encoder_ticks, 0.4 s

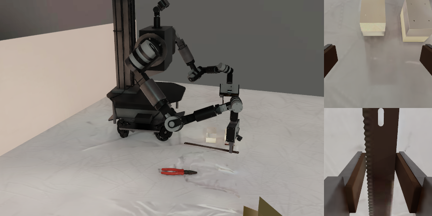R joints 132 -73 -99 -72 20 112 15, 590 -447 130, 0 0 -100, -22 -98 0, 25. L joints -118 -78 139 -94 -58 68 41, 581 120 203, 0 -71 -70, -100 -1 0, 74. Torso joints 34. Base. Camera 488 -2042 947, -17 92 -34, 98 18 0
3554,1218,923,1233,2275,3324,2223,25,707,1163,3632,976,1384,2817,2517,74,34,0,0,2048

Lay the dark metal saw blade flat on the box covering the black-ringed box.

3535,1115,962,1207,2167,3344,2517,10,713,1212,3590,918,1351,2857,2518,74,34,0,0,2048
